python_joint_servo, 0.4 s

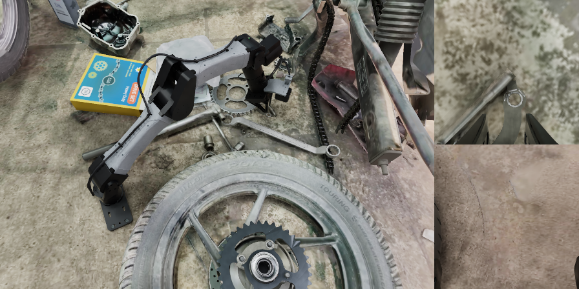R joints -13 77 98 -83 -7 -12, 277 -443 300, 47 1 -88, 1 -100 -1, 98. L joints 14 150 140 -66 20 59, 553 479 36, 30 -28 -91, -73 -69 -3, 29. Camera 152 13 771, 22 46 -86, 91 -42 0
right.servo_j([-0.229, 1.349, 1.709, -1.455, -0.119, -0.209])
right.gripper.move(0.098)
left.servo_j([0.244, 2.621, 2.448, -1.159, 0.357, 1.023])
left.gripper.move(0.029)

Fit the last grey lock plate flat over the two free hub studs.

left.servo_j([0.244, 2.623, 2.434, -1.155, 0.365, 1.028])
